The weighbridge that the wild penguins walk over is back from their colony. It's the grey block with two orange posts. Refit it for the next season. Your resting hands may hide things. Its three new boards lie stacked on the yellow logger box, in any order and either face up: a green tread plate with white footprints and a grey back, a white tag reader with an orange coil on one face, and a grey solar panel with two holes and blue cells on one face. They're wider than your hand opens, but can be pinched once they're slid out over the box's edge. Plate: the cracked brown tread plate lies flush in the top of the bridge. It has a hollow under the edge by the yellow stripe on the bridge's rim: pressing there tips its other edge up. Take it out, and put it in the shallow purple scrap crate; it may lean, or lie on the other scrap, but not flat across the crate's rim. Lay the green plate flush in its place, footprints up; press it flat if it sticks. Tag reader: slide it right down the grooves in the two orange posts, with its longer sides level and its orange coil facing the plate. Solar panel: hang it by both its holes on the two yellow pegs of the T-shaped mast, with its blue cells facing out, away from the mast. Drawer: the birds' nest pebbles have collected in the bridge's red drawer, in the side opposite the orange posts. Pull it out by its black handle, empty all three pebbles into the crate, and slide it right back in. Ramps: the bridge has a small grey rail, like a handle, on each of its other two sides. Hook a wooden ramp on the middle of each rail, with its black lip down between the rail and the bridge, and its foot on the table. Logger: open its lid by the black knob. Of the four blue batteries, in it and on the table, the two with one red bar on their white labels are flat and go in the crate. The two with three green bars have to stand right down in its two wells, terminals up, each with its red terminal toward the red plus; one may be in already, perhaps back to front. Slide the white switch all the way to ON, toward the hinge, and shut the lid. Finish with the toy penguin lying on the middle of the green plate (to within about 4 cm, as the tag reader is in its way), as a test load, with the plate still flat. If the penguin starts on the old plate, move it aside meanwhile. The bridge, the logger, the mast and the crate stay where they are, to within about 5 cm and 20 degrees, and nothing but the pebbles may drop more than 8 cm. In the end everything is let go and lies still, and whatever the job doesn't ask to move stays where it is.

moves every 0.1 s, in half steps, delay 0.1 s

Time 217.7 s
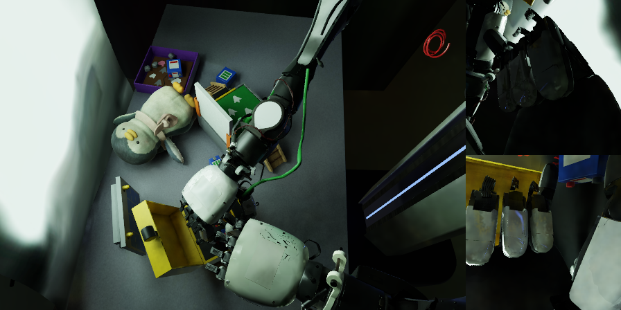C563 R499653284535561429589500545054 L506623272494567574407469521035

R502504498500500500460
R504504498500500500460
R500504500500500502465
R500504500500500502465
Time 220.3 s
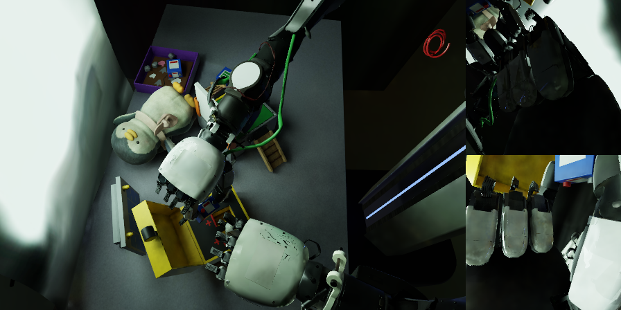C563 R487637293532576443572521567039 L506623272494567574407469521035

R468482534505490516490
R464484540509492517490
R457482551516490525490
R465482542511492519490
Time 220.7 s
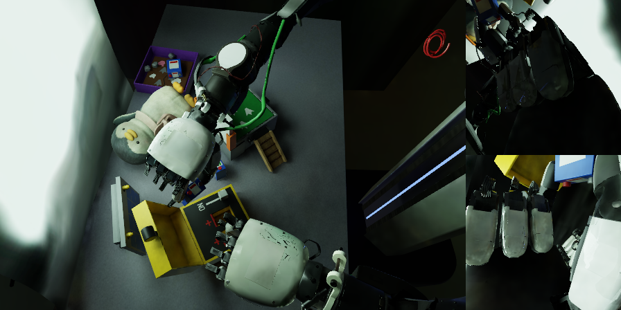C563 R480634300526582449563526574039 L506623272494567574407469521035

R459482551513496521490
R456484559518498525490
R463484550515498519490
R463484552515500519490
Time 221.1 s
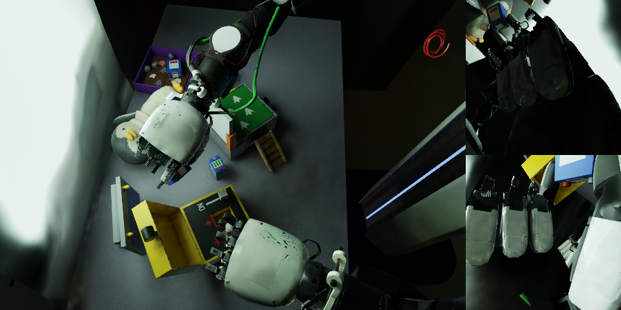C563 R473631310515590458556527578039 L506623272494567574407469521035

R461482556517500523490
R463484554515500519490
R462484560515504519490
R460482565517506521490
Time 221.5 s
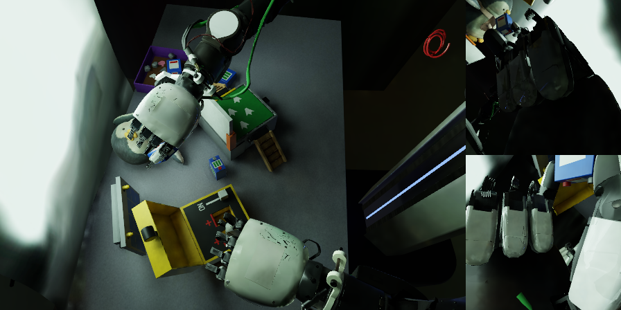C563 R467628320503595468552525581039 L506623272494567574407469521035

R462482566517506521490
R462484568515506519490
R464486570515508517490
R464486572517510517490
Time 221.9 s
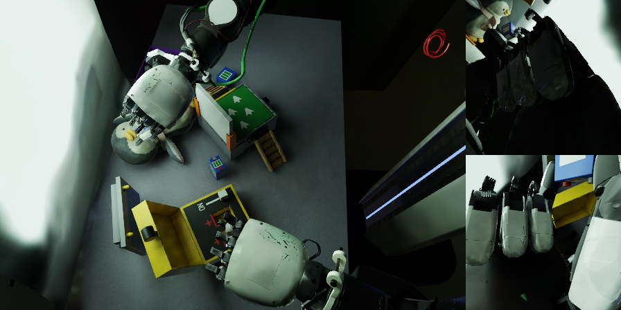C563 R460626332490597479552523582039 L506623272494567574407469521035

R477490548511506511490
R479494547509506509490 L497506514502506500506
R476498558513508509490 L496510528502514498506
R472500572515512511490 L494514536504518496505
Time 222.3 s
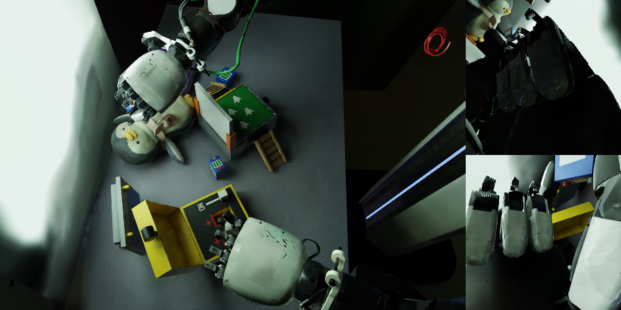C563 R455625342482598488554520582039 L506623273496566575408469523036

R479500553511510509490 L497512524502512498505
R482508557508510503490 L494516530502514498508
R484518563508510500490 L491520547504522496508
R482522573510512499490 L487524557504526496507
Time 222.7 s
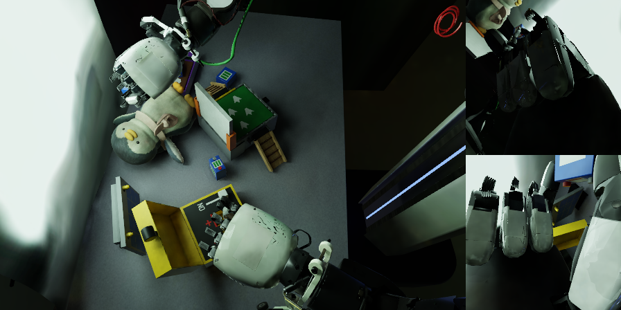C563 R451625353477597495558518579039 L505625280505565576410470532038

R487514553508510500490 L492520539500516498506
R487516557506512498490 L490522539498516496509
R490524565504514494490 L489524551498522494509
R488530573503516492490 L484528561498526496507
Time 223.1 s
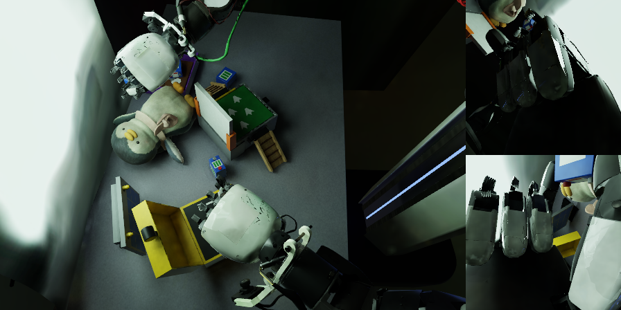C563 R450629362480598500564513576039 L503629288518564575414473543042

R491520557504510496490 L491522543498518498506
R493522555500512492490 L489524543494518500509
R498532558495516486490 L485528551492520498509
R496536570497520486490 L480532563490524499508
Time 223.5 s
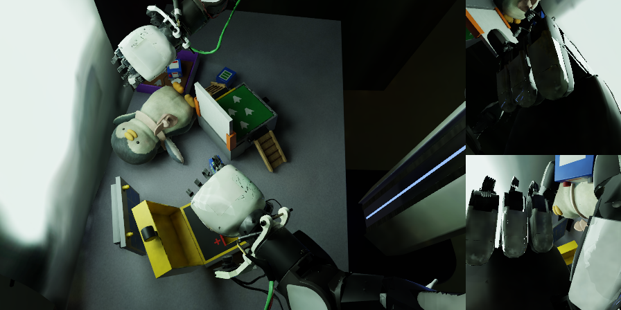C563 R448634374486599501571509570039 L501633297529565570420476555046

R498540572497522484490 L480538567486526499510
R498540570497522484490 L476538566484526501509
R498534558497518488490 L478534558484524503508
R499534548497518490490 L473538554480524505508
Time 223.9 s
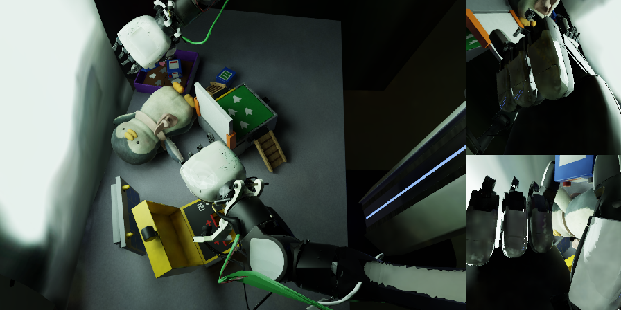C563 R448641388497600498582504557039 L497639308540570559430482569051

R502534538497516490490 L473538552478524505507
R502526528500512494490 L477532544482520505506
R501530512500506496490 L482526535484518507505
R500532500 L484522525484516507505
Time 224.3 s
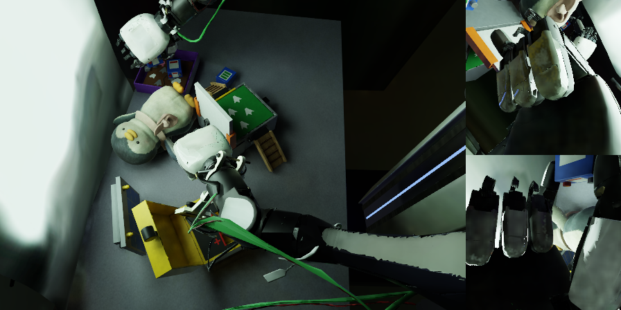C563 R448646396502600497587500549039 L493645315545578543441490580054

R502534492 L483518521486512507505
R502530492 L487516519490510507505
R500520492 L493512516494508504500
R500516496 L493510512494508502500
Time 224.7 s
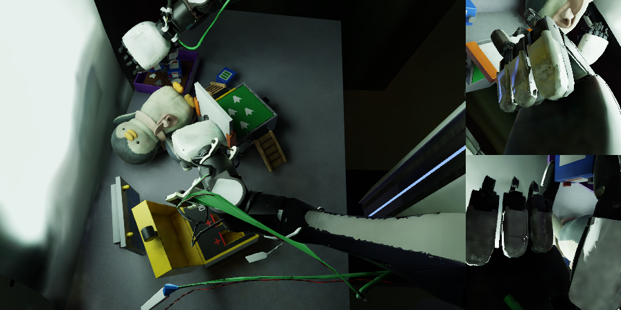C563 R448652395502600497587499549039 L490648318545583533447495585055

R500516498 L491508511492508502500
R502518498 L491510511490508505500
R502520498 L491510513492508504500
R500516496 L493508512494506502500
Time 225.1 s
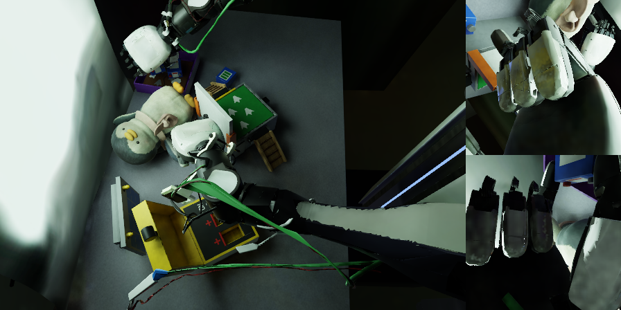C563 R448654396502600497587500549039 L488650319544586526451499587055

R500510496 L497504510
R500504496 L498502508
L498500504
hold
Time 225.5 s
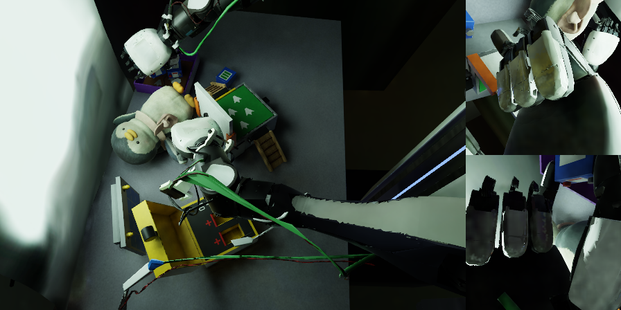C563 R448656395503600497587500549039 L487651320544587523453500588055

L500498504
L500498504
hold
hold
hold
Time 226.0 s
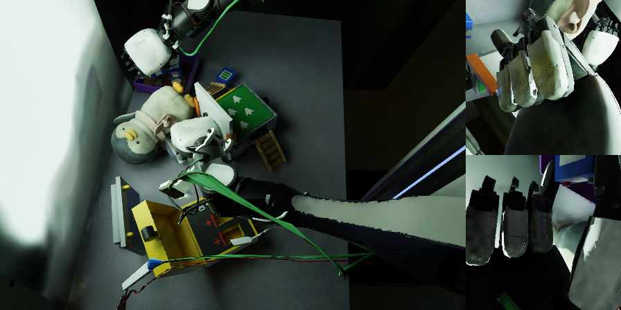C563 R448656395502600497587499549039 L487651320544587523453500588055

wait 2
L504516502
L506532504
L508538503
L508536502
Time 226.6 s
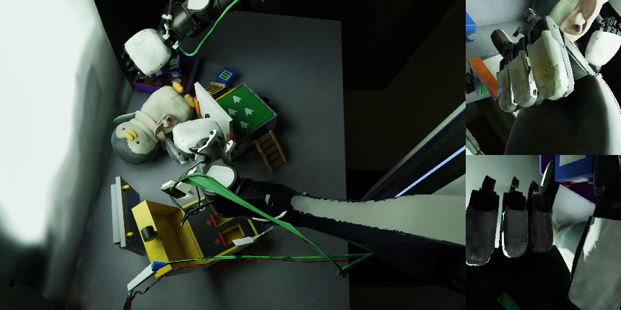C563 R448656395502600497587499549039 L488654321544587523454500589055

L504530502
L504530502
L504520502
L502510502
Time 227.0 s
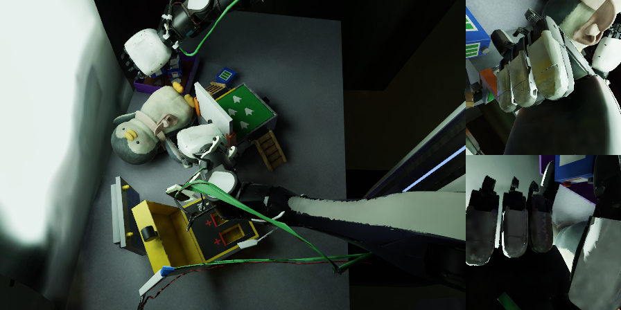C563 R448656395502600497587499549039 L489660322544587523454500589055

R500500500500500500520 L500504500500500500460
R500500500500500500520 L500504498500500502460
R500500500500500500516 L500502496500500500460
R500500500500500500510 L500502496498500500465
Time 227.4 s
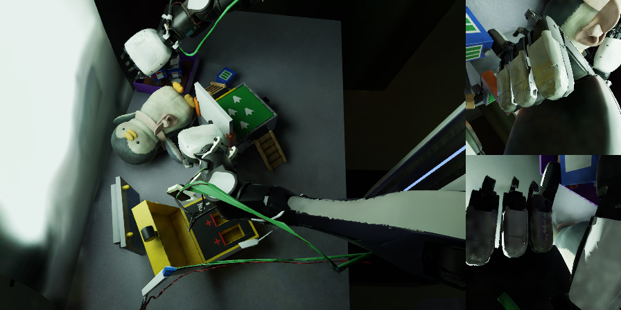C563 R448656395502600497587499549044 L489660322544587523454499589039

R500500500500500500507 L500502496498500500465
R500500500500500500506 L500502498500500500465
R500500500500500500505
hold
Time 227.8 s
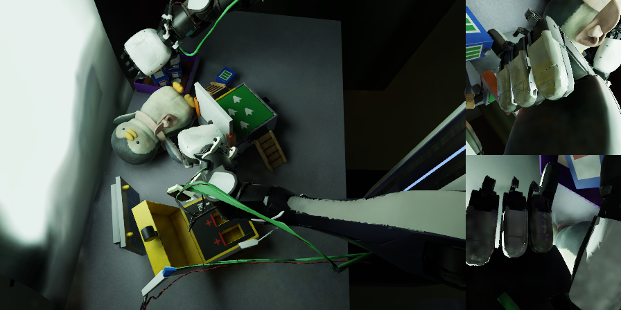C563 R448656395502600497587499549048 L489660322544587524454500589039

hold
hold
R502472500 L500480498
R502446500 L500460500
R512448503488504501505 L498446500
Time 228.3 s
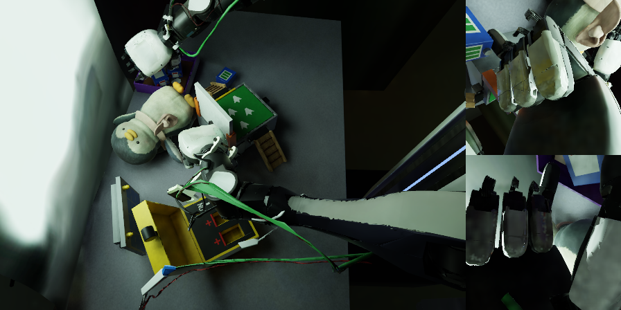C563 R449655393504600496587498549048 L490659322545586522454501589039

R525464516480512499505 L494440500
R542488523474518496505 L494462498
R548498523474520498505 L494482496
R551504517472522496505 L498492500
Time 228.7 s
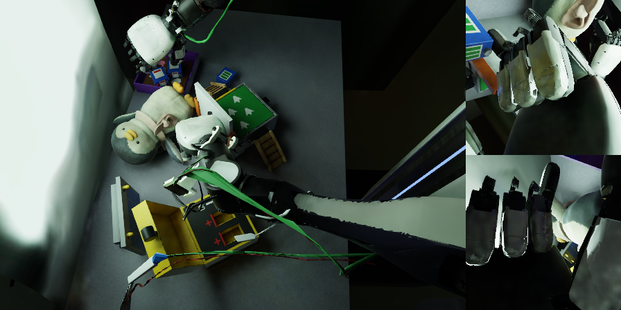C563 R455649392505598479591504541049 L489652322544587523454500589039

R553506513472524494505 L500494502
R551504513474526496505 L500494502
R551502515474528498505 L498494502
R553502513474528498506 L498494502
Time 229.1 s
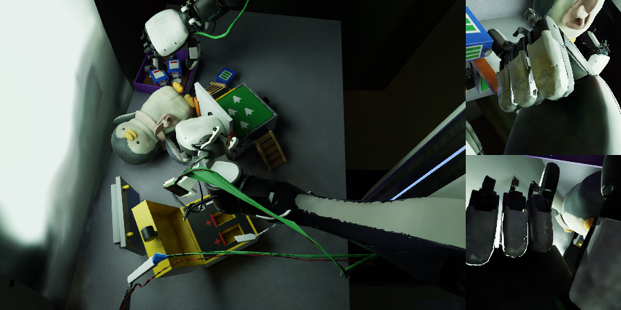C563 R465650392503591458597507523050 L489652321544587522454501589039

R551502519478526499505 L498496502
R550502523482526499506
R549502521480528499505
R549502517478532497506
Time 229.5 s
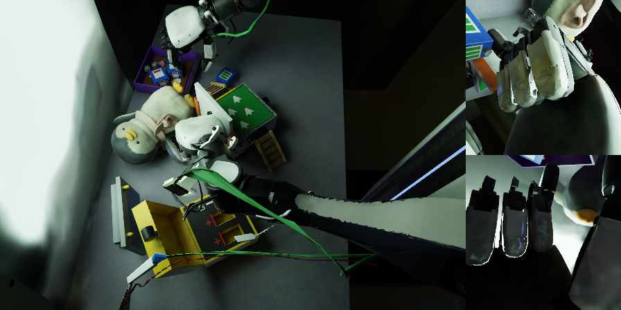C563 R475651393496582443600507503051 L489651322544587523454500589039

R551504517482530497505
R551504515480532499506
R551506517480532499505
R551506521482532499505
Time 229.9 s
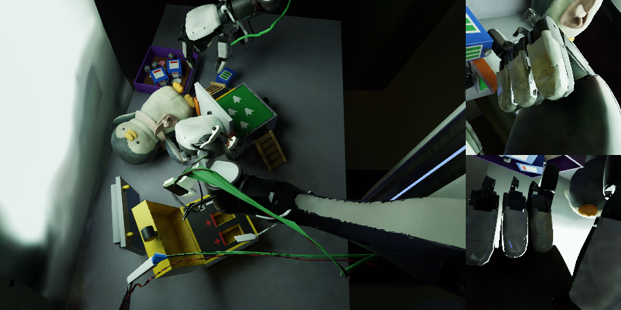C563 R484652395483572433598504480053 L489651322544587523454500589039

R551506521484534499505
R533504516492522500505
R529506512494516500505
R529506512494518500505
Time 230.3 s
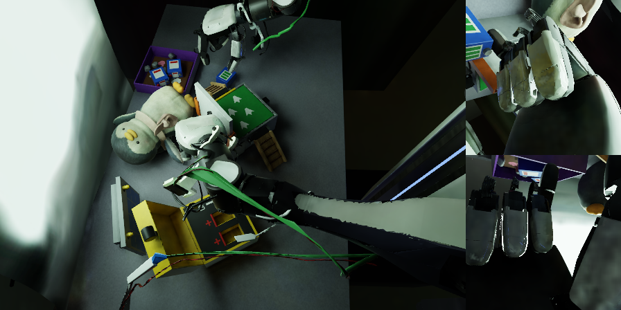C563 R492654398470565430592501462054 L489651322544587523454500589039

R531508514496518500500
R525506508496514500500
R518506507498512500500
R516504507498510500500
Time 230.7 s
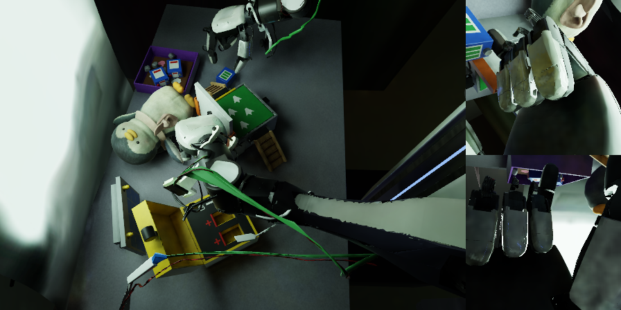C563 R497655400463563432588500452055 L489651322544587523454500589039

R514504507498508502500
R514506507498508502500
R514506507500508500500
R514504505500508500500
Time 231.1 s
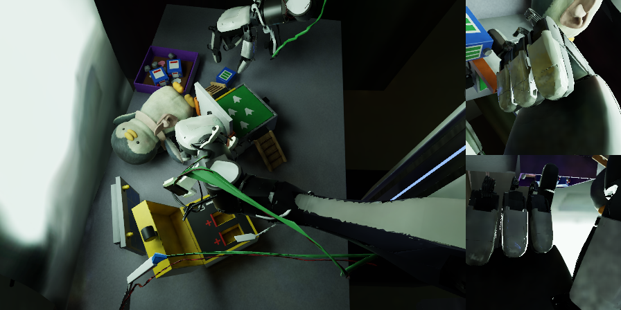C563 R499657401458562433585500447055 L489651322544587523454500589039

R510502501
R506500500
hold
hold
